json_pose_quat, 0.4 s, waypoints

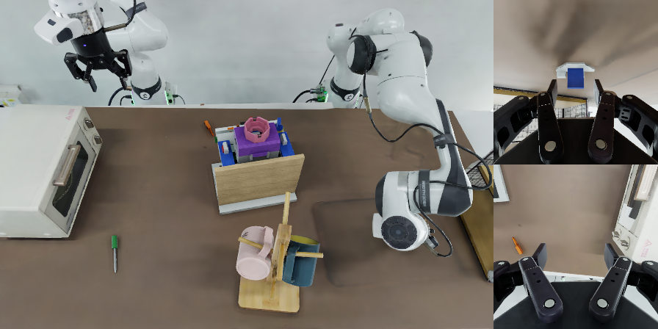R 401 -367 344, 0 0 -100, 12 -99 0, 72. L 650 504 37, -37 59 -72, -86 -52 2, 50. Camera 1031 -35 884, -58 3 -81, 1 100 2
{"right": {"position": [0.401, -0.367, 0.344], "rotation": [0.000, 0.998, 0.059, 0.000], "gripper": 0.072}, "left": {"position": [0.650, 0.504, 0.037], "rotation": [0.175, -0.805, 0.459, 0.332], "gripper": 0.050}}

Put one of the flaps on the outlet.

{"left": {"position": [0.644, 0.513, 0.029], "rotation": [0.180, -0.803, 0.463, 0.328]}}
